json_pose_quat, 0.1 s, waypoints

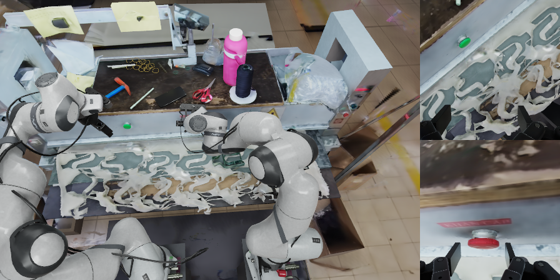R 634 75 256, 59 16 -79, 1 -98 -19, 62. L 491 426 444, 14 -10 -99, -63 -78 -1, 88. Camera -133 4 1296, 53 -3 -84, -7 -100 -1
{"right": {"position": [0.634, 0.075, 0.256], "rotation": [0.094, -0.947, 0.028, -0.307], "gripper": 0.062}, "left": {"position": [0.491, 0.426, 0.444], "rotation": [0.023, 0.939, -0.335, 0.081], "gripper": 0.088}}

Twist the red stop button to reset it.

{"right": {"rotation": [0.089, -0.947, 0.031, -0.306]}, "left": {"position": [0.492, 0.426, 0.447], "rotation": [0.031, 0.938, -0.334, 0.086]}}
